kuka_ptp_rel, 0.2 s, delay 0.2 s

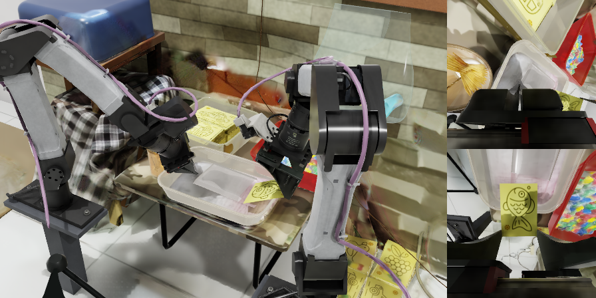R joints 30 87 65 -62 -15 -65, 227 -164 94, -4 27 -96, 99 11 -1, 82. L joints -56 81 33 -8 -34 -84, 231 86 38, 72 -7 -69, 41 -75 51, 0. Camera -569 -419 721, 74 39 -55, 48 -88 1

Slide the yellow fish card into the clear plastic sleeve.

R: PTP_REL {A1 -0.02, A2 -0.04, A3 -0.02, A4 -0.06, A5 -0.01, A6 0.00}
R: GRIP(40.5)
